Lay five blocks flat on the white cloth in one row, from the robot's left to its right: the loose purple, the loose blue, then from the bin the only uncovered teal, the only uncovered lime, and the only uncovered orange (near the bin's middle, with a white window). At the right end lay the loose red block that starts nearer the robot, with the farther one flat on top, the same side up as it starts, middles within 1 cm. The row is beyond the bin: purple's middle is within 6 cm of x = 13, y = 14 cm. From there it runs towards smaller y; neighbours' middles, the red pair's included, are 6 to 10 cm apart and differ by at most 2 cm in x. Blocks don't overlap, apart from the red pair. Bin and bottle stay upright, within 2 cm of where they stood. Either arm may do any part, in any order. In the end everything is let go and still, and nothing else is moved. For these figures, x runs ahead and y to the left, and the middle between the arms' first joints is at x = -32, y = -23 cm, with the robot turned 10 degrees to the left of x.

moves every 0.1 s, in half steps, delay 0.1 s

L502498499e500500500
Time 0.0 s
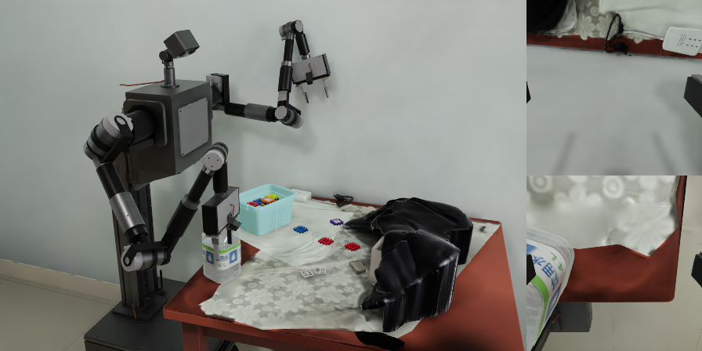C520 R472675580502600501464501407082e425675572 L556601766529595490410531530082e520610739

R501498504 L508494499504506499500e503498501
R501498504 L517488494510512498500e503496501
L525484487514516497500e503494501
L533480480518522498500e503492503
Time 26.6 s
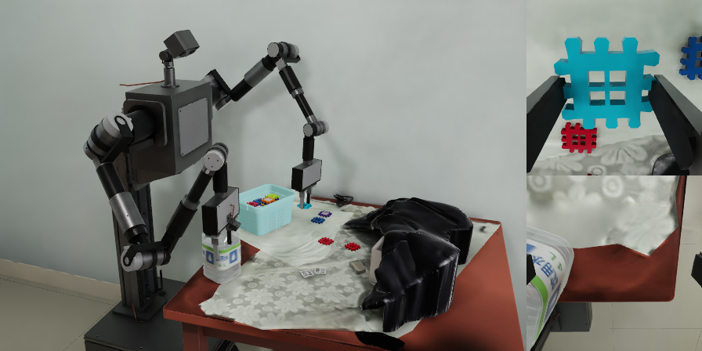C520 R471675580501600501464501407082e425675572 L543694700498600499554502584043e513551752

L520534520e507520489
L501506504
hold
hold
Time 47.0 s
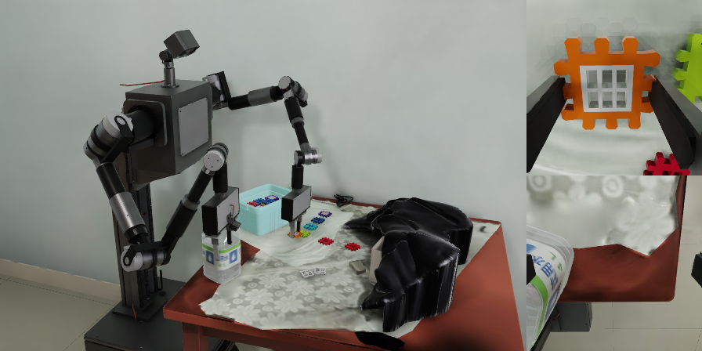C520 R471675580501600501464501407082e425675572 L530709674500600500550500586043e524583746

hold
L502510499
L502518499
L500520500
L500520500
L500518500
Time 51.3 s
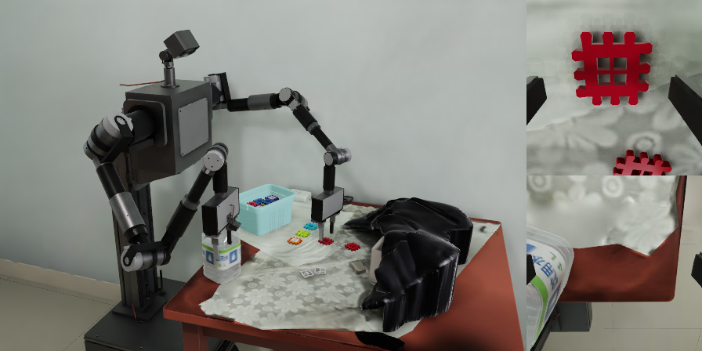C520 R471675580501600501464501407082e425675572 L559710673501600499562500578065e525594744

L497522499
L499518498
L500512500
L498508501
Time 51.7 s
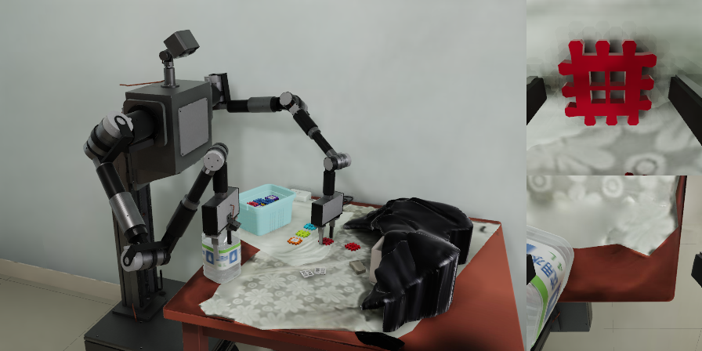C520 R471675580501600501464501407082e425675572 L559715673500600499562500579065e525598745

L500504500500500500471
L500500500500500500471
L500500500500500500491
L500500500500500500494e503508503
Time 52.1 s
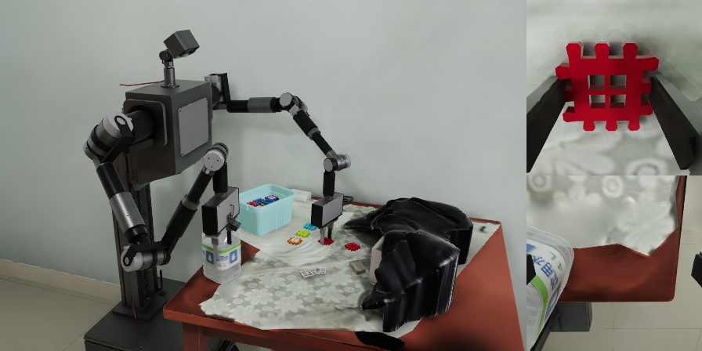C520 R471675580501600501464501407082e425675572 L559715673500600499562500579043e525598745

L500500500500500500494
L497500499501500502494
L498482501500500500504
L498466501
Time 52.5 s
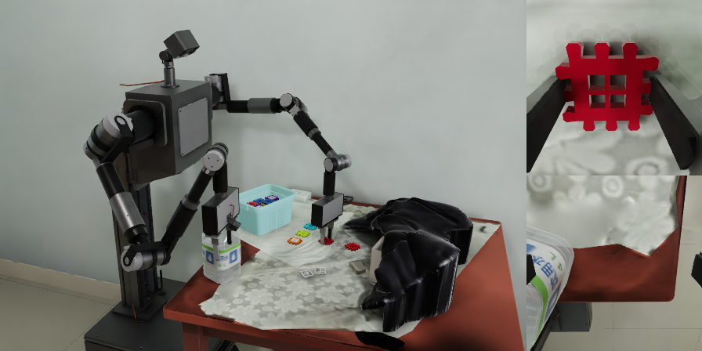C520 R471675580501600501464501407082e425675572 L559715673500600500562500578043e525598745

L476442498
L455428493
L474454492
L497486497
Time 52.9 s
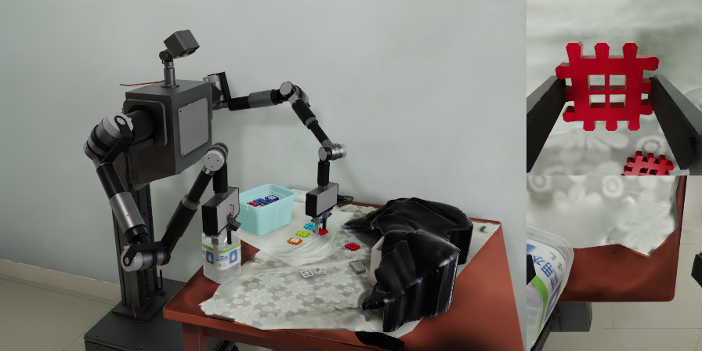C520 R471675580501600501464501407082e425675572 L553704672500600499562501579043e525588747

hold
hold
hold
hold
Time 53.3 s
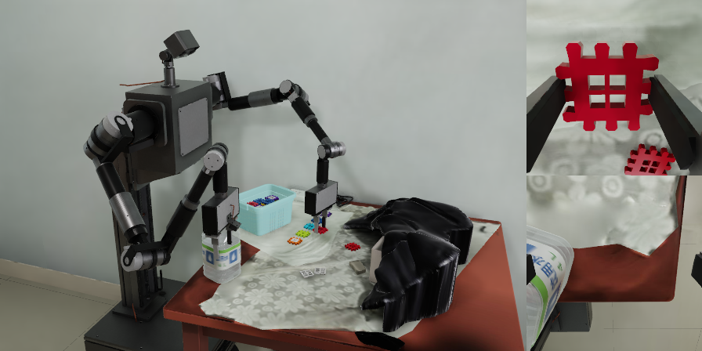C520 R471675580501600501464501407082e425675572 L553703672500600499562500579043e525586746

L489504498e499508496
L462514488503498501500e497520492
L429520475505496502500e495536487
L407524466503494503500e495548485
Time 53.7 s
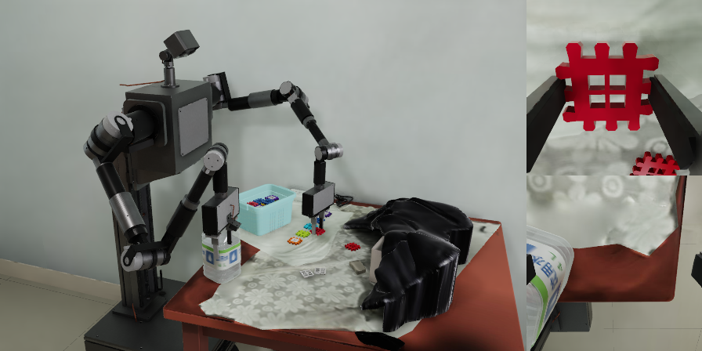C520 R471675580501600501464501407082e425675572 L548705671501600501561499580043e525589746

L397522456501490502500e493552486
L403516456499488503500e491554486
L416508456496490501500e491548488
L437504465496490499500e492538490
